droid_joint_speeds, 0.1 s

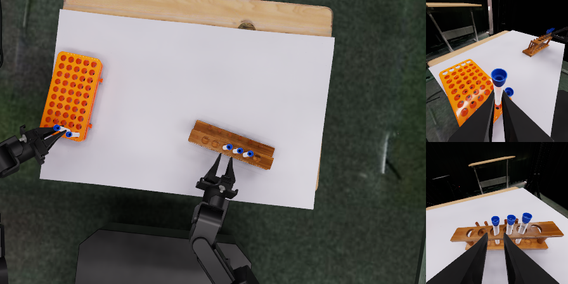R joints -10 12 35 -102 -12 -50 31, 477 -156 109, 93 -15 -33, -21 -97 -14, 28. L joints 23 -35 -5 69 40 -59 -30, 501 284 115, 58 -71 -41, -77 -64 2, 11. Camera 469 -128 1507, 4 1 -100, 12 -99 0

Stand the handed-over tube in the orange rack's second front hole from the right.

[-0.02, 0.00, 0.00, 0.05, -0.03, 0.03, -0.02, 0.72, -0.01, 0.03, -0.01, -0.03, -0.12, -0.02, 0.08, 0.95]
